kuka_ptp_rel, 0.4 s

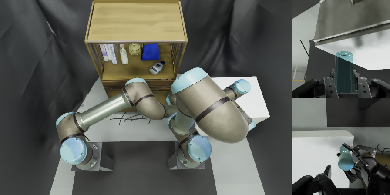R joints 29 -95 144 -144 -81 -60, 318 -519 186, 18 0 -98, 0 100 0, 63. L joints 25 -10 57 -187 -139 32, 317 -523 58, -45 -78 -43, 87 -50 -1, 38. Camera -138 -41 1168, 46 -1 -89, -2 -100 0

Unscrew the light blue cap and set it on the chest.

R: PTP_REL {A1 0.09, A2 2.82, A3 1.15, A4 -4.00, A5 -0.01, A6 0.09}
R: GRIP(63.6)
L: PTP_REL {A1 0.00, A2 -0.03, A3 -0.01, A4 -0.09, A5 0.02, A6 -0.07}
L: GRIP(0.4)
